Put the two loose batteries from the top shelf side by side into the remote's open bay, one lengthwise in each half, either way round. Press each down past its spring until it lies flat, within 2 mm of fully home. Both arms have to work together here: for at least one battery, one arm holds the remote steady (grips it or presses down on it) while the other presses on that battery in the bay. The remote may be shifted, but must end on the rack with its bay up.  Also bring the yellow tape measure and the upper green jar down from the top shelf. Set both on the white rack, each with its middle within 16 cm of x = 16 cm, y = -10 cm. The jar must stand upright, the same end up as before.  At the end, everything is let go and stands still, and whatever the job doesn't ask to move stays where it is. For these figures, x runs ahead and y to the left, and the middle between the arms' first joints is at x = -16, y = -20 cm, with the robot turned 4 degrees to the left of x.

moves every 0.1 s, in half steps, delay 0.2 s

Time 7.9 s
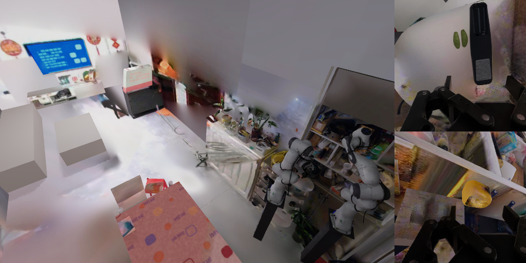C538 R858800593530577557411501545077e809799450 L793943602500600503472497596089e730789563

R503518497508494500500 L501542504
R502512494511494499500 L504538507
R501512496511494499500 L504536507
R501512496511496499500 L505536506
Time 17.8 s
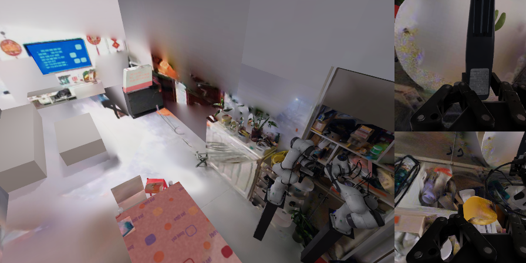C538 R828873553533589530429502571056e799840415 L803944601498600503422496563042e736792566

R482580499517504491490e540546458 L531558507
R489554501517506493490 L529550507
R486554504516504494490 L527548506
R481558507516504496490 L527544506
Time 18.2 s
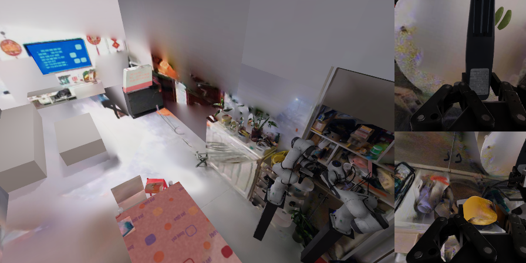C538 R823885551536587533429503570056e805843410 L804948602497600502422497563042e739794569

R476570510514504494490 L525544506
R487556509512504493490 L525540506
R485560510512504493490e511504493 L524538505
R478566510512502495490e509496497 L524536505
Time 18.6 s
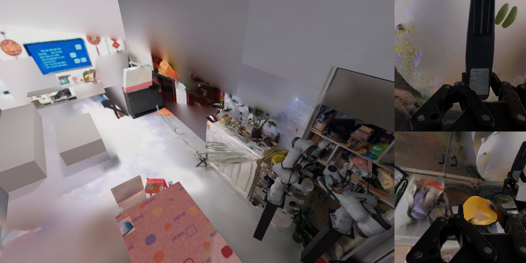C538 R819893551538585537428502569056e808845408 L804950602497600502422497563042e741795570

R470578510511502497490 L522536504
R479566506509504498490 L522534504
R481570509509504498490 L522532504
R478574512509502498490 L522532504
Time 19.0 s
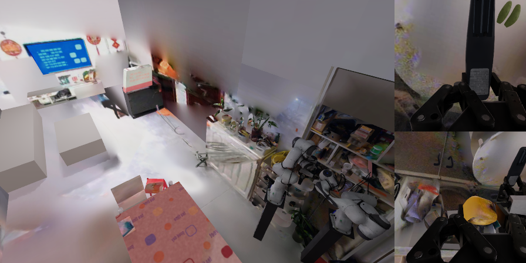C538 R813903552540582541427502568056e809846407 L804951602497600502422497563042e743796571

R473584515509502498490 L522530504
R481564513507504498490e468504516 L520530504
R485566523507506498490e448508526 L516528503
R487568536507506498490 L510524501
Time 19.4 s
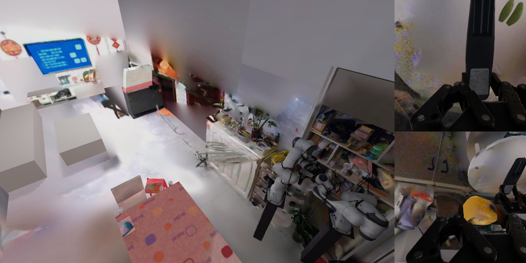C538 R808914552540580544425501566056e807846408 L806953602498600502422497563042e744797572

R488578548509506497490 L504518501
R494586557507508496490 L502514501
R497590560507510498490 L500512500
R500590563507510498490e396528577 L500512500
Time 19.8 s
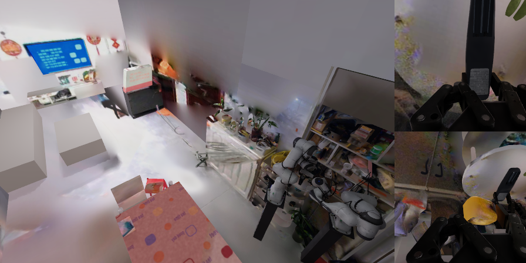C538 R804925557542577548424501565056e798848413 L807954603498600502422497563042e746798572

R505564547506510500490e424526559 L501512498
R508564542504508499490 L499512498
R509560538506506500490 L499512498
R513560535506504500490 L499512498
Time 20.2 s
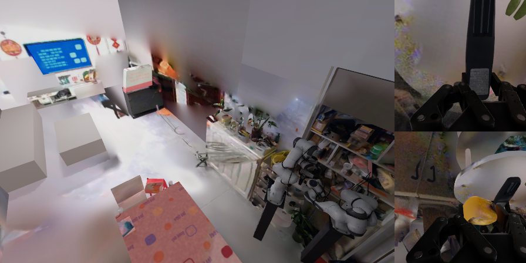C538 R803935562543576548425501567056e789850420 L807954603498600502422497563042e746798572

R516550532507504498490 L499512498
R519542527505504497490 L499512498
R520534523505506497490 L499512498
R523530521505506497490 L499512498
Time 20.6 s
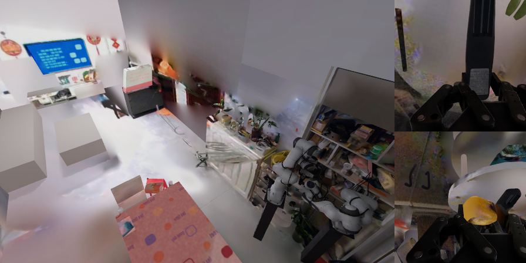C538 R801945565543577548425500567056e783852425 L807954603498600502422497563042e746798572

R523526521507504498490 L499512498
R525522522507504496490 L499512498
R527520523507504496490 L499512498
R527518523507504496490 L499512498
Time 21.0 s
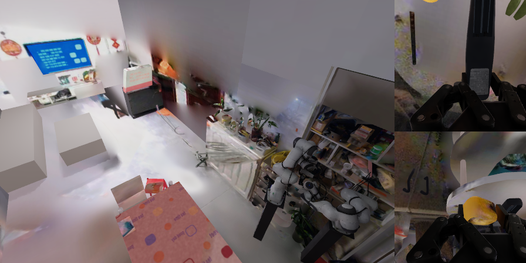C538 R801949565543577547425500567056e781853428 L807954603498600502422497563042e746798572

R528516525507504496490 L499512498
R528512525507504496490 L499512498
R528508525507504496490e488544505 L499512498
R529502523507504496490e491542503 L499512498
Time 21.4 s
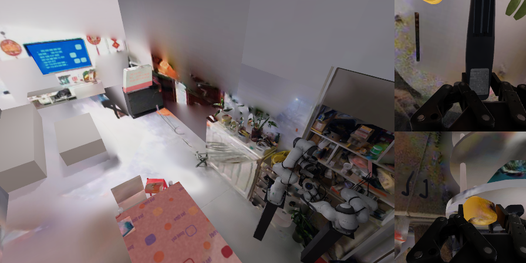C538 R800951565543577547425500567056e780854428 L807954603498600502422497563042e746798572

R529500523507504496490 L499512498
R529500521506504493490 L499512498
R530500519506504495490 L499512498
R526500518506504495490 L499512498
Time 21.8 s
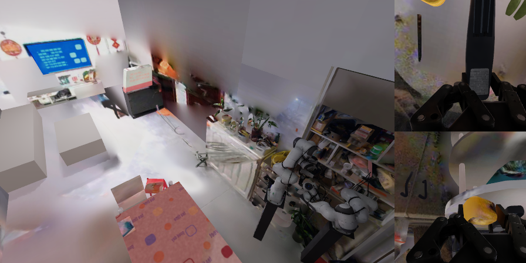C538 R801952566543576548426499567056e779857429 L807954603498600502422497563042e746798572

R519500514 L499512498
R510500507 L499512498
L499512498
R497502495 L499512498
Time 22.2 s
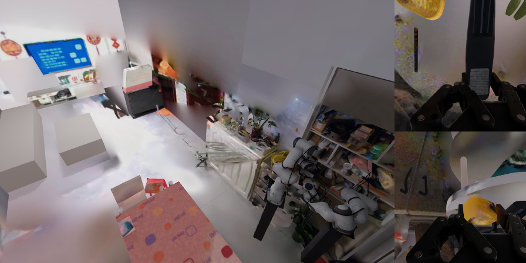C538 R805952569545574550427499568056e779860429 L807954603498600502422497563042e746798572

R496502493 L499512498
R496500493 L499512498
R498500493 L499512498
R498500493 L499512498
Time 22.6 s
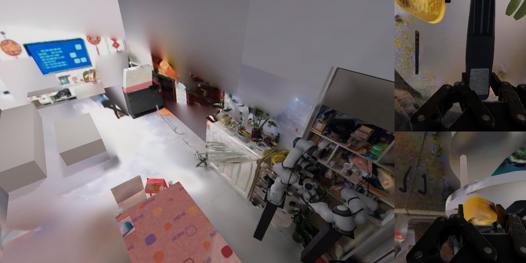C538 R804952569545574550427499568056e779861429 L807954603498600502422497563042e746798572

R498500493 L499512498
R498500493 L499512498
R498500493 L499512498
R498500493 L499512498
R498500493 L499512498
R497500495 L499512498
R499500496 L499512498
R499500496 L499512498
L499512498
L499512498
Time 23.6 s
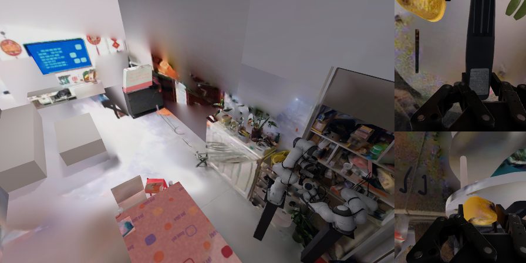C538 R804952568545575549427499568056e779860429 L807954603498600502422497562042e746798572

L499512498
R504500499 L499512498
R504500499 L499512498
R504500499 L499512498
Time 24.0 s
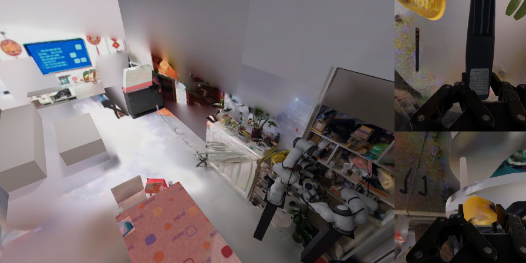C538 R804952568545575549427499568056e779860429 L807954603498600502422497562042e746798572

R504500499501500498521 L499512498
R504500501501500498521 L499512498
R502500501501500498521 L499512498
R502500501501500498517 L499512498
R502500501501498498505 L499512498
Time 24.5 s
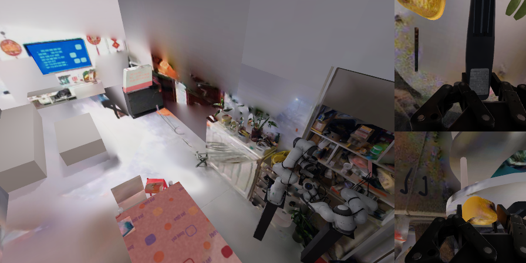C538 R804952568545575549427499569074e779860429 L807954603498600502422497562042e746798572

L499512498
L499512498
L499512498
L499512498
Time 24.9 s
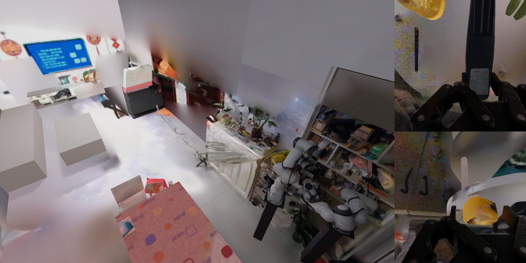C538 R804952568545575549427500568077e779860429 L807954603498600502422497562042e746798572

R499498504 L499512498
L499512498
L499512498
R500492500 L499512498
R499486496 L499512498
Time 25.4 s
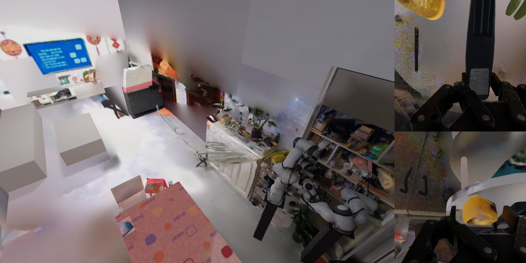C538 R804952568545575549427499568077e779859428 L807954603498600502422497562042e746798572

R497466491 L499512498
R494448484 L499512498
R502426471495502503500 L499512498
R511414455492504506500 L499512498
R533404437486504512500 L499512498
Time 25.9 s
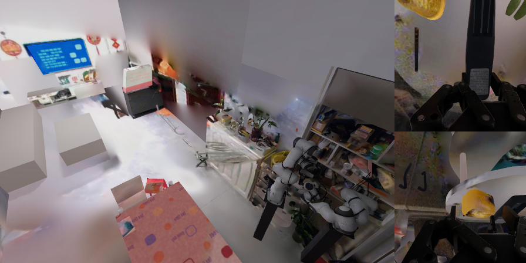C538 R804946567545573551425499566077e782857425 L807954603498600502422497562042e746798572

R550400423480504517500 L499512498
R566396419476504518500 L499512498
R572394421473504519500 L499512498
R566386438478504517500e599464442 L499512498
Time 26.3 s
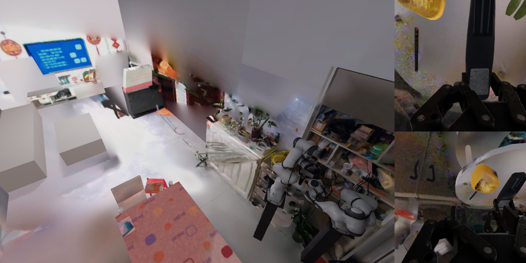C538 R811928559540579545427499568077e795847416 L807954603498600502422497562042e746798572

R557376456483504514500e576506449 L499512498
R548362479491504510500 L499512498
R542342498499506504500 L499512498
R541326508504506501500 L499512498
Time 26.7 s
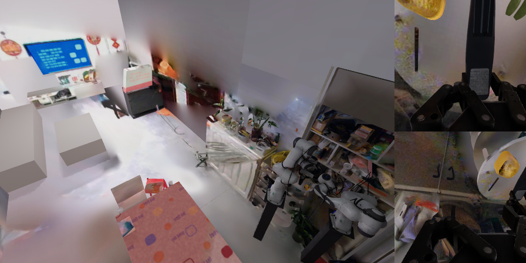C538 R821912551535587534428501569077e806841410 L807954603498600502422497562042e746798572

R541318510506508500500 L499512498
R526358512507506498495 L499512498
R523354513507508498495e454530515 L499512498
R528346512506508495495e450508527 L499512498
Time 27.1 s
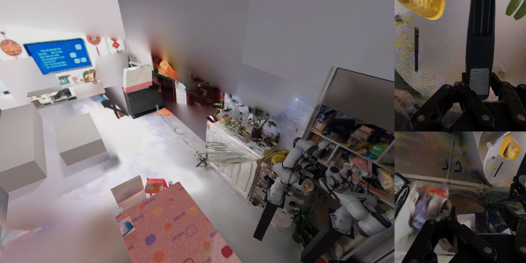C538 R828894551533589532430500571075e806842410 L807954603498600502422497562042e746798572

R525328520505508497489 L499512498
R511360518505506497490 L499512498
R508354523505506497490 L499512498
R500350534504506495489 L499512498
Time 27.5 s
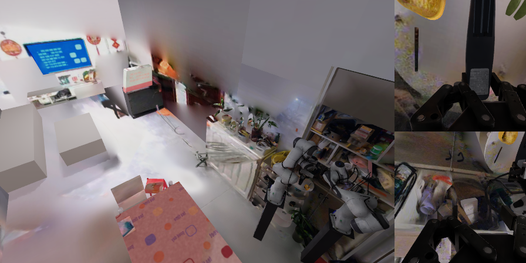C538 R832878553533589532431499572063e802841413 L807954603498600502422497562042e746798572

R495332546501504496490e455430574 L499512498
R490364541501504498480e466434565 L499512498
R488358548498504499489 L499512498
R486352554498504499490 L499512498
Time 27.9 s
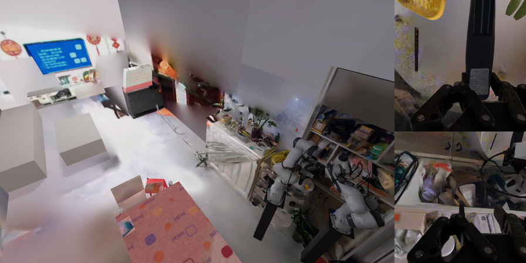C538 R833861557535587534431499573052e796836419 L807954603498600502422497562042e746798572

R484332560498504499489 L499512498
R486362548500504500490 L499512498
R487354550500502500490 L499512498
R490350553 L499512498
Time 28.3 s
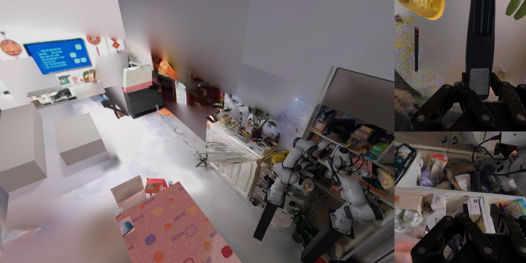C538 R831844565534588533432499573032e794825430 L807954603498600502422497562042e746798572

R489332557501500496500 L499512498
R489362543 L499512498
R490362553504492493500 L499512498
R490362562509486490500 L499512498
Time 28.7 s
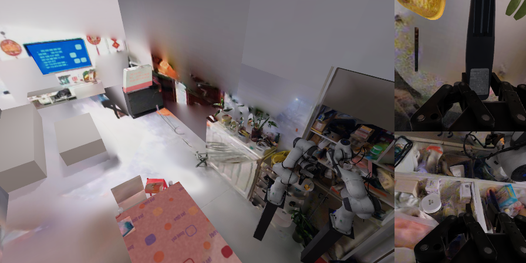C538 R830829572534588534431499573032e794817438 L807954603498600502422497562042e746798572

R488356576515474486500 L499512498
R486350590520466483500 L499512498
R489356599524462482500 L499512498
R493362602524460482500 L499512498
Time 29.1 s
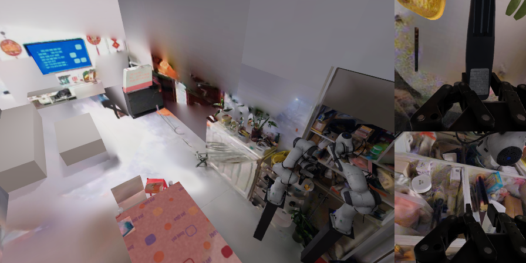C538 R829813584532584544421498561032e798808446 L807954603498600502422497562042e746798572

R506384598522468483500 L499512498
R518402593517474486500 L499512498
R519422570514484489500 L499512498
R530442567511490491500 L499512498
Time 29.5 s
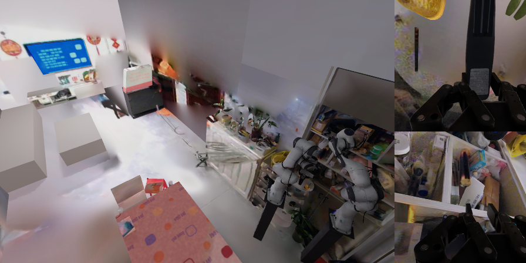C538 R830803598528578556411498546032e803802452 L807954603498600502422497562042e746798572

R536454563509496492500 L499512498
R538460561507498492500 L499512498
R527458543507500492500 L499512498
R523456540506502493500 L499512498
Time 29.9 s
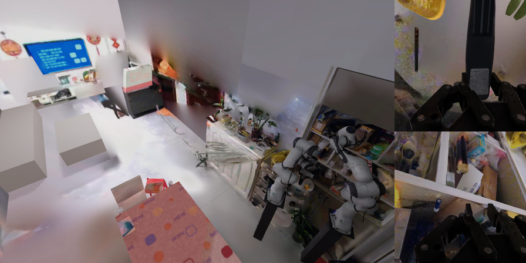C538 R835804607526577558410498543032e806798458 L807954603498600502422497562042e746798572

R519454533508502494500 L499512498
R520452531508502494500 L499512498
R519452529509502492500 L499512498
R517452526507502492500 L499512498
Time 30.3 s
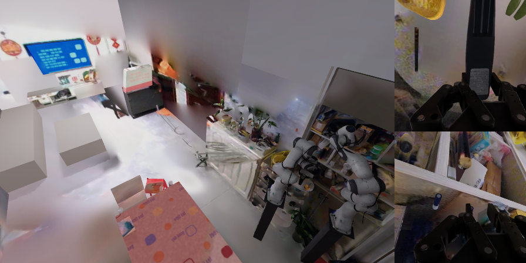C538 R839805612526577558410498543032e808796462 L807954603498600502422497562042e746798572

R514452523506502493500 L499512498
R512450522508502494500 L499512498
R513448520508502494500 L499512498
R515448521508502494500 L499512498
